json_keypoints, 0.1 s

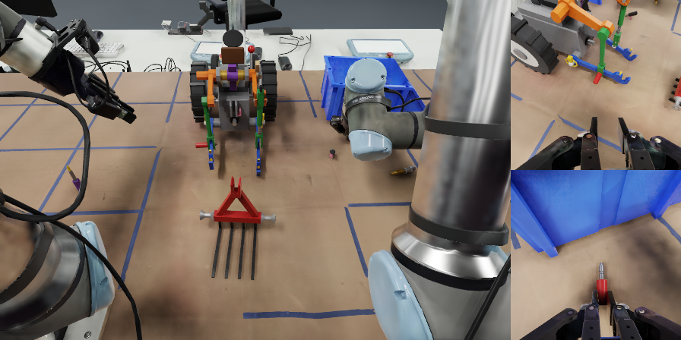R 553 -329 22, 47 -25 -85, -47 -88 0, 13. L 414 234 208, 23 -56 -80, -91 -42 3, 26. Camera -127 -1 562, 71 -5 -70, -5 -100 1
{"right": {"points": [496.9, -299.5, 124.1, 560.6, -314.3, 22.1, 545.0, -343.8, 22.0]}, "left": {"points": [386.0, 301.0, 303.6, 392.9, 224.9, 208.3, 434.4, 243.9, 207.1]}}

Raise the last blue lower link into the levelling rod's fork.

{"right": {"points": [495.6, -294.9, 156.8, 554.2, -310.7, 52.8, 546.3, -329.2, 53.1]}, "left": {"points": [364.6, 222.9, 272.7, 393.7, 154.0, 176.1, 428.6, 183.2, 176.6]}}
